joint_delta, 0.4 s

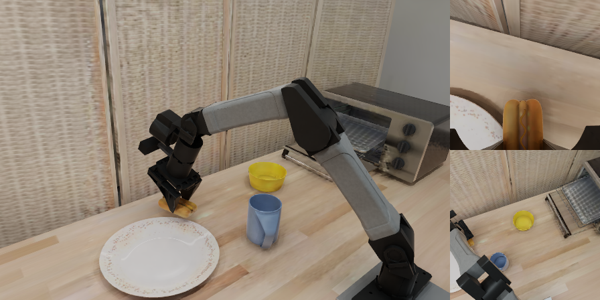R joints 25 132 109 -42 4 8, 465 208 52, 41 11 -91, 28 -96 1, 44. Camera -177 596 557, 70 -58 -42, -62 -78 4

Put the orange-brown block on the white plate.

R583416409538510519494
